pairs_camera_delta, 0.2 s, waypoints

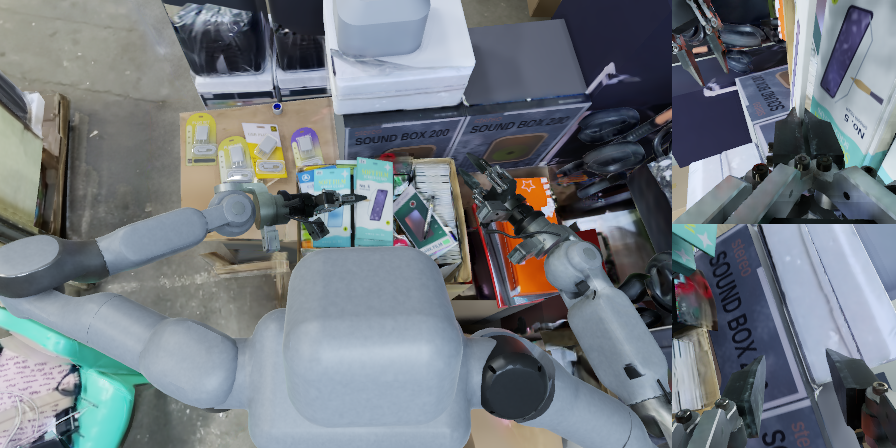R 282 -129 1031, -56 -71 42, 18 -61 -77, 43. L 61 -58 1065, 92 -12 37, -34 18 92, 3. Camera 1316, 0 -32 -95

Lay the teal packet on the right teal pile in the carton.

R: position x=+0 y=+1 z=+1 rotation rx=+0.2 ry=-0.3 rz=-0.5 grip=+1 | L: position x=+0 y=+5 z=+9 rotation rx=-0.3 ry=+0.6 rz=+0.1 grip=-3
